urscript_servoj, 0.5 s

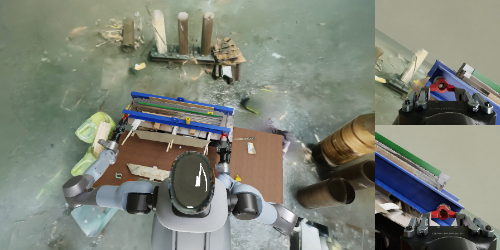R joints -71 46 -16 113 3 -7 58, 446 -206 588, 100 -6 -1, -4 -85 52, 45. L joints 49 -19 20 -72 -116 -28 37, 569 486 590, 97 -23 0, -19 -82 53, 45. Camera -101 0 1794, 46 3 -88, 4 -100 -2
servoj([-1.2395, 0.7945, -0.2831, 1.9655, 0.0472, -0.1203, 1.0058]) # right
rq_move(144) # right
servoj([0.8535, -0.3397, 0.3497, -1.2608, -2.0199, -0.4848, 0.6527]) # left
rq_move(144) # left

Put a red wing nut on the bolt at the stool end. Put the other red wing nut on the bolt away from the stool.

servoj([-1.2319, 0.8027, -0.2840, 1.9548, 0.0445, -0.1196, 1.0060]) # right
rq_move(255) # right
servoj([0.8463, -0.3447, 0.3506, -1.2556, -2.0137, -0.4804, 0.6490]) # left
rq_move(255) # left
